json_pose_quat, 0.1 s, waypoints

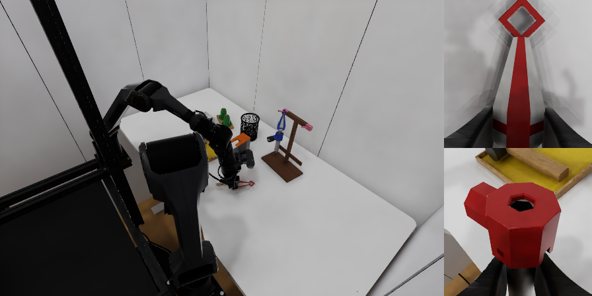R 141 -11 92, 45 74 -50, 73 -63 -26, 18. L 298 -97 24, 19 -14 -97, -58 -81 0, 29. Camera -83 -512 696, 46 59 -67, 79 -61 0
{"right": {"position": [0.141, -0.011, 0.092], "rotation": [0.310, -0.810, -0.302, -0.396], "gripper": 0.018}, "left": {"position": [0.298, -0.097, 0.024], "rotation": [0.037, 0.946, -0.304, 0.110], "gripper": 0.029}}

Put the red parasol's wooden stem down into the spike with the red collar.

{"right": {"position": [0.144, -0.008, 0.096], "rotation": [0.318, -0.796, -0.322, -0.402], "gripper": 0.000}, "left": {"position": [0.299, -0.095, 0.058], "rotation": [0.034, 0.947, -0.302, 0.108], "gripper": 0.000}}
